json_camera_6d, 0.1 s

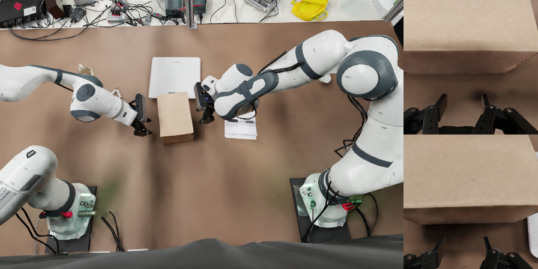R -10 -88 1104, -47 41 78, -15 -91 38, 61. L -244 -36 1088, 44 31 85, 16 90 -41, 60. Camera 1039, 1 -39 -92
{"right": {"position": [-0.010, -0.088, 1.104], "rotation": [-0.870, -0.060, -0.490, -0.154, -0.910, 0.385], "gripper": 0.061}, "left": {"position": [-0.244, -0.036, 1.088], "rotation": [0.886, -0.308, -0.346, 0.155, 0.901, -0.406], "gripper": 0.060}}

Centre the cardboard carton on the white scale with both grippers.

{"right": {"position": [-0.010, -0.086, 1.103], "rotation": [-0.868, -0.057, -0.492, -0.159, -0.909, 0.386], "gripper": 0.061}, "left": {"position": [-0.233, -0.056, 1.087], "rotation": [0.874, -0.306, -0.379, 0.155, 0.912, -0.379], "gripper": 0.060}}
